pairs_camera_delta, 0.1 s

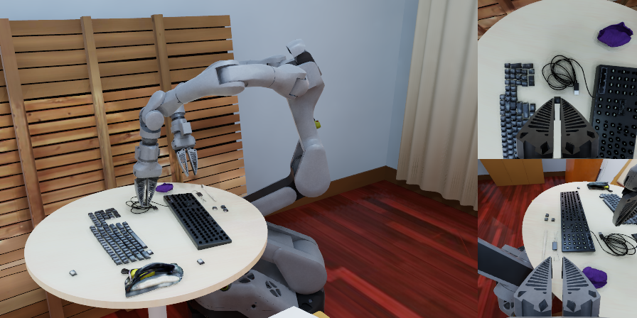R -206 58 1967, 25 94 -22, -91 15 -38, 26. L -360 164 1741, -14 93 34, 85 -6 52, 14. Base. Camera 809, 0 -94 -34

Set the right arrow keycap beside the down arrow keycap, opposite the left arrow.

R: position x=-3 y=-2 z=+3 grip=+1 | L: position x=+28 y=-5 z=+10 rotation rx=+0.2 ry=+1.3 rz=-0.1 grip=-5 | base forward=+0 left=+0 turn_left=+0.0
